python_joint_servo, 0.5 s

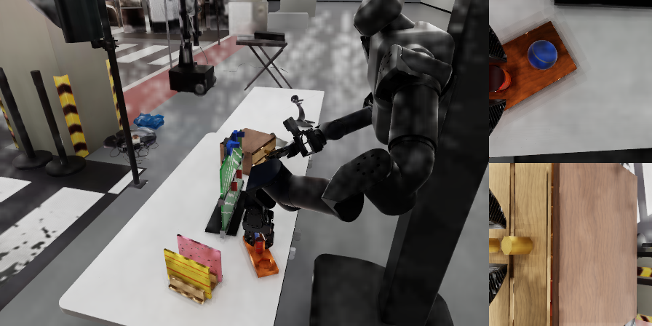R joints 18 -29 22 -108 -42 8 -47, 395 -294 64, 77 -29 -57, -36 -93 0, 33. L joints -23 64 -53 -107 -2 27 -54, 343 266 59, 0 -31 -95, -100 3 -1, 35. Camera 221 1039 797, 19 -85 -50, -98 -21 0
right.servo_j([0.315, -0.509, 0.378, -1.879, -0.738, 0.132, -0.813])
right.gripper.move(0.033)
left.servo_j([-0.407, 1.111, -0.924, -1.863, -0.038, 0.475, -0.945])
left.gripper.move(0.035)

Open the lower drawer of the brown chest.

right.servo_j([0.252, -0.452, 0.404, -1.707, -0.706, 0.072, -0.739])
right.gripper.move(0.032)
left.servo_j([-0.250, 1.287, -0.721, -2.190, 0.369, 0.631, -0.654])
left.gripper.move(0.036)
